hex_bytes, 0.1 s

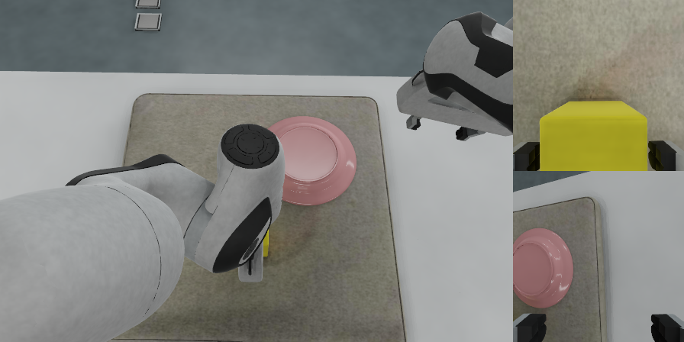R 296 656 425, -26 97 2, 96 26 -7, 77. L -7 766 291, 0 100 0, 2 0 100, 78. Camera 868, 0 88 47, 100 0 0

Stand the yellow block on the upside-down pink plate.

800800800800800800015804804817800800800000
